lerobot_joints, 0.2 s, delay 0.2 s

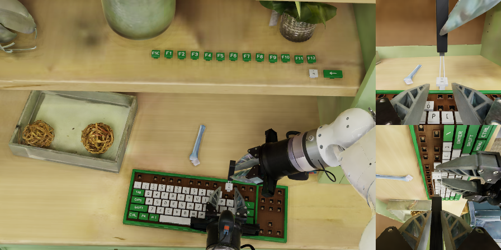R joints -159 63 105 -57 -75 21 -63, 549 -132 146, 10 72 -69, -99 13 -1, 15. L joints 72 -91 -26 -79 -25 5 55, 536 -125 60, 98 -11 -18, -11 -99 0, 31. Camera 9 -17 1196, 53 -1 -85, 0 -100 2
{"right_j1.pos": -158.9, "right_j2.pos": 63.0, "right_j3.pos": 104.6, "right_j4.pos": -57.1, "right_j5.pos": -75.1, "right_j6.pos": 21.1, "right_j7.pos": -62.8, "right_grip.pos": 17, "left_j1.pos": 71.8, "left_j2.pos": -90.7, "left_j3.pos": -26.3, "left_j4.pos": -79.1, "left_j5.pos": -24.5, "left_j6.pos": 5.2, "left_j7.pos": 54.8, "left_grip.pos": 36}

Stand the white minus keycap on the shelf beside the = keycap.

{"right_j1.pos": -158.9, "right_j2.pos": 63.3, "right_j3.pos": 104.5, "right_j4.pos": -57.1, "right_j5.pos": -74.5, "right_j6.pos": 21.2, "right_j7.pos": -63.0, "right_grip.pos": 0, "left_j1.pos": 71.6, "left_j2.pos": -90.9, "left_j3.pos": -26.3, "left_j4.pos": -79.3, "left_j5.pos": -24.3, "left_j6.pos": 5.0, "left_j7.pos": 55.0, "left_grip.pos": 36}
